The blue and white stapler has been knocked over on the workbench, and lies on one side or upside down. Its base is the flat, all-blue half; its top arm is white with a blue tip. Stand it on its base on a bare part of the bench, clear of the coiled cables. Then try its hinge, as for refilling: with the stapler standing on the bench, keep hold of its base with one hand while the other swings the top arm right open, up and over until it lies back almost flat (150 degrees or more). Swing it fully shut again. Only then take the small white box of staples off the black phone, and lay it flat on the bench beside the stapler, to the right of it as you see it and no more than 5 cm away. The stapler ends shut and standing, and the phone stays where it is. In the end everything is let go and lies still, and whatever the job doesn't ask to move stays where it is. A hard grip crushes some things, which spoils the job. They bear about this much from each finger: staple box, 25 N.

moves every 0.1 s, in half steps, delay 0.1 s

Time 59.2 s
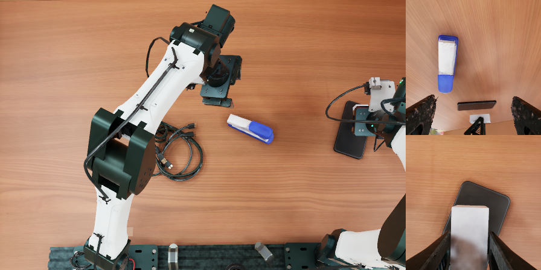C571 R597703331510585552599492493031 L518694344544590499526488596070

R503476505507500498500
R503478505507500498500
R503478505507502498500
R503478505505500497500
R503480505505500497500
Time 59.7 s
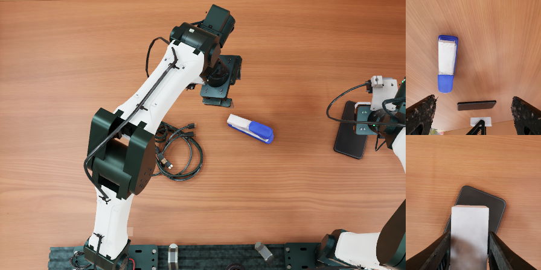C571 R597702331510584553599492493031 L518694344544590499526488596070

R505484504
R503490503
R503492503
R503496503
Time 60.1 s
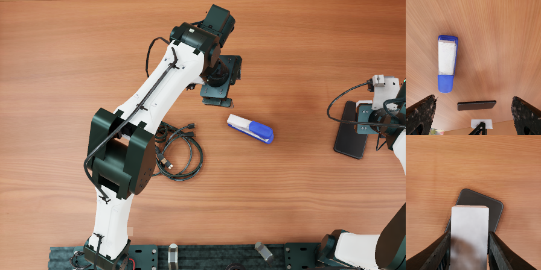C571 R597700331511584554599492493031 L518694344544590499526488596070

R503496503
R503496503
R502496504
R502496504
R502496504
R500496503
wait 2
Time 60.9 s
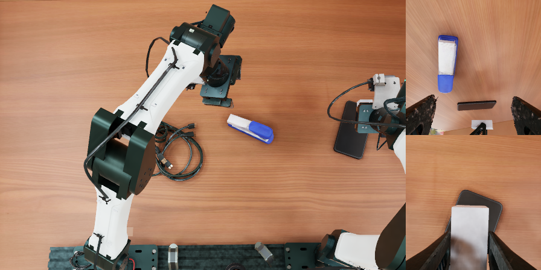C571 R598700332511583554599491493031 L518694344544590499526488596070

hold
R484488497499496502500
R468476494496492502500
R437454491494484500500
R411438490494478500500
R406450490496478502500
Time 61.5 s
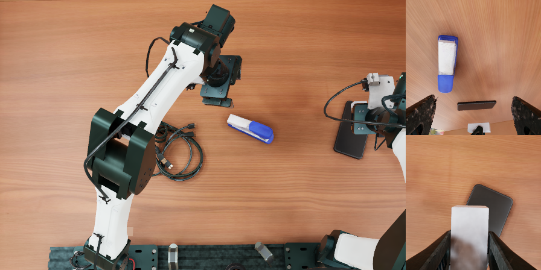C571 R588694328505587549600493502031 L518694344544590499526488596070

R411470493496482502500
R430492490493488502500
R434516488493490502500
R434528488493490502500
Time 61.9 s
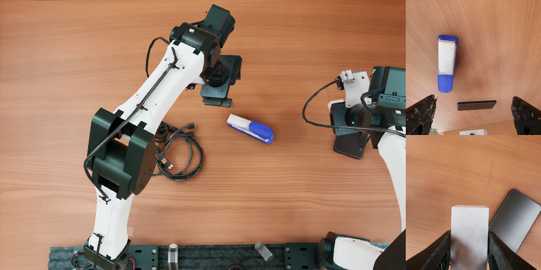C571 R575690327499588548599494514031 L518694344544590499526488596070

R431540483492490503500
R434562478489490504500
R440576475487490502500
R443584475486492501500
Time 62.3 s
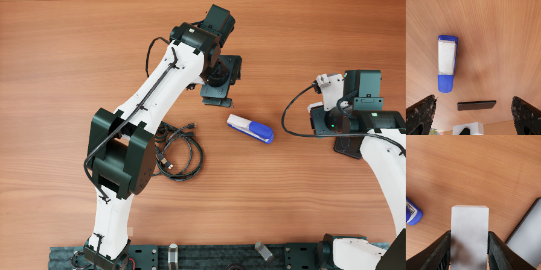C571 R564694327494588547597495523031 L518694344544590499526488596070

R461574475486496501500
R475574476486500501500
R484572481489502501500
R484578479487502500500
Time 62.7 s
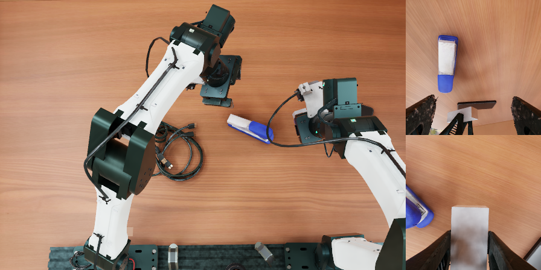C571 R558701326491589546596496526031 L518694344544590499526488596070

R488570474487502500500
R494562476487502500500
R498554480490502499500
R498554480490502499500
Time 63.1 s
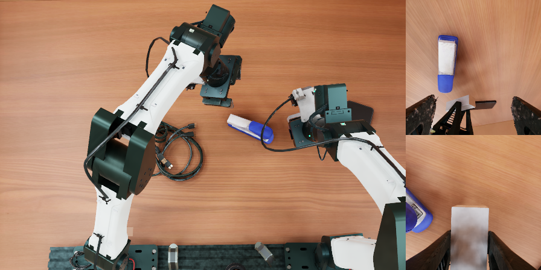C571 R557707326491589544596496527031 L518694344544590499526488596070

R498552477490502499500
R498550477490502499500
R498544477490502499500
R498544477490502499500
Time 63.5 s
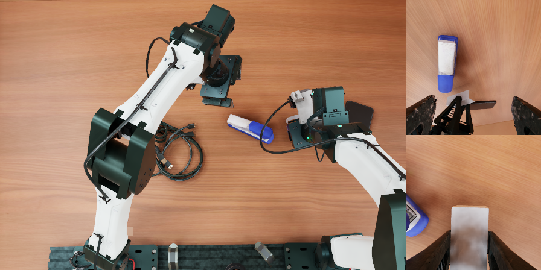C571 R557710326491589544596496527031 L518694344544590499526488596070

R498546480490502499500
R498542477490502499500
R498538477490500499500
R498532477490500499500
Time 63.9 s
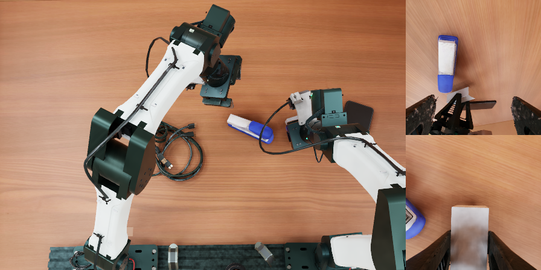C571 R557712326491589544596497526031 L518694344544590499526488596070

R498530480490500499500
R498532480490500499500
R498530480490500499500
R497524482493500499500
R498514490
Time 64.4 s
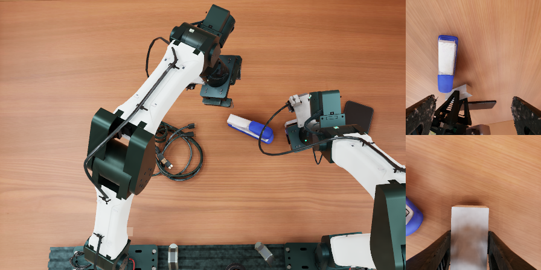C571 R557715324491591541596497527031 L518694344544590499526488596070

R500506497
R501504498
hold
hold
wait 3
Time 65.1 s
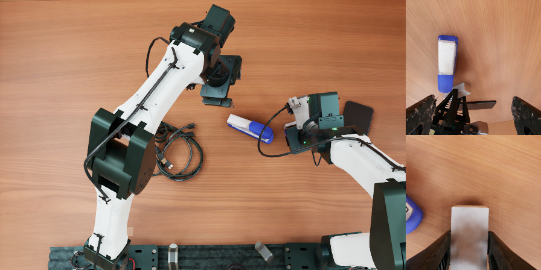C571 R557716323491591541596497527031 L518694344544590499526488596070

R501500498500500500521
R500500500500500500521
R500498503500500500512
R500496503
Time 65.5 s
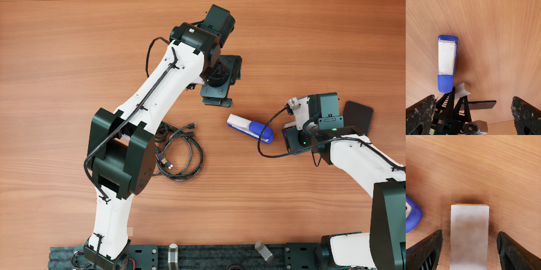C571 R557716323492591540596497526052 L518694344544590499526488596070

R499488507504500501500
R499478510507500501500
R499460517514500502500
R496440523521500503500
R497414529531500503500
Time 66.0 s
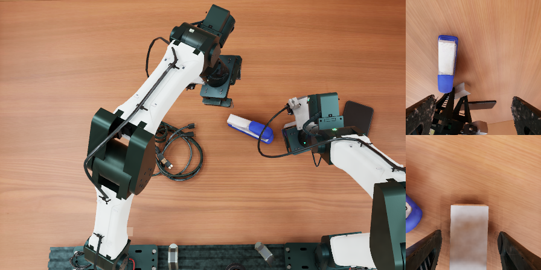C571 R557714324491590543596497526053 L518694344544590499526488596070

R495398530536500504500
R496404526535500506500
R497414519530500505500
R498442512520500504500
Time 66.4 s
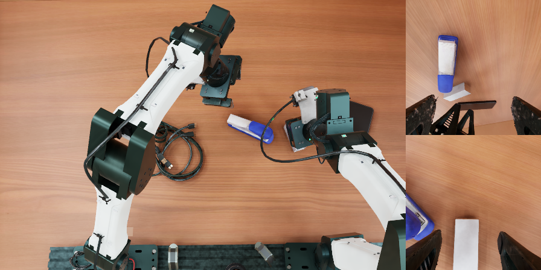C571 R556701327490581558597494525053 L518694344544590499526488596070

R498462509512500502500
R499478504506500502500
R499480504506500502500
R499480504506500502500
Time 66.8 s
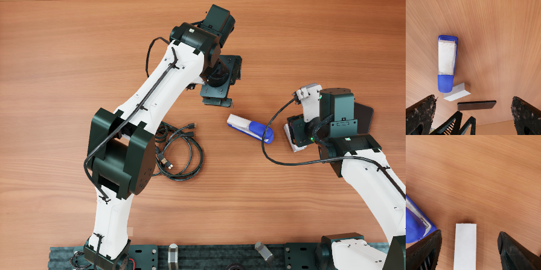C571 R556699327490579560597493525053 L518694344544590499526488596070

R499480504506500502500
R499482504
R499486504
R499492504
R500494503
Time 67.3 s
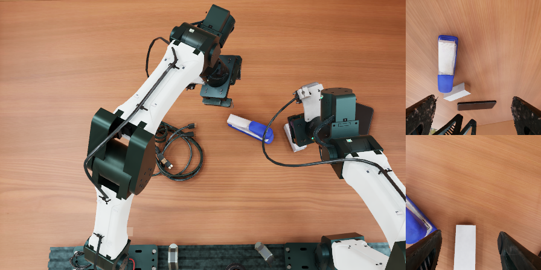C571 R556697328490578561597493525053 L518694344544590499526488596070

R500494503
R500494503
R500496503
R500496503
R500496503
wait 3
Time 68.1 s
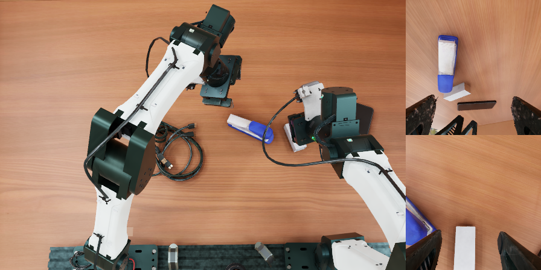C571 R556697328490578562597493525053 L518694344544590499526488596070

hold
hold
hold
hold
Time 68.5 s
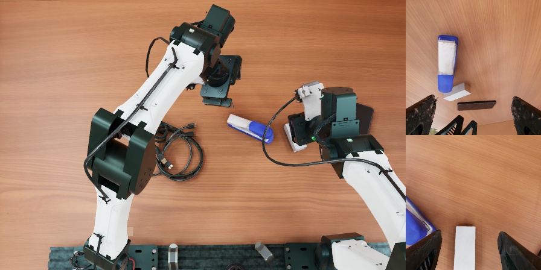C571 R556697328490578562597493525053 L518694344544590499526488596070

hold
hold
hold
hold
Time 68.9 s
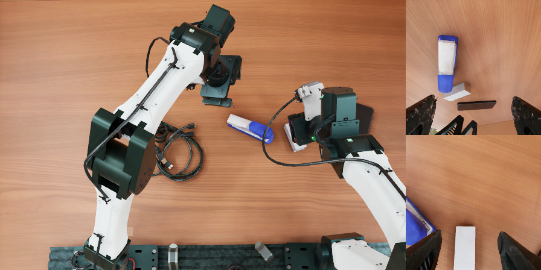C571 R556697328490578562597493525053 L518694344544590499526488596070

hold
hold
hold
hold
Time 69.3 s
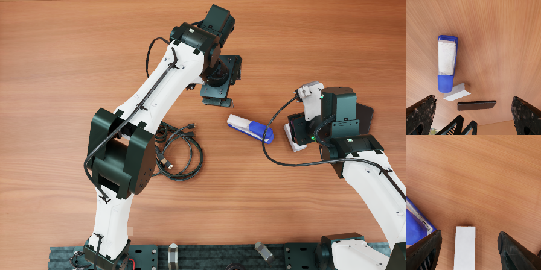C571 R556697328490578562597493525053 L518694344544590499526488596070

done
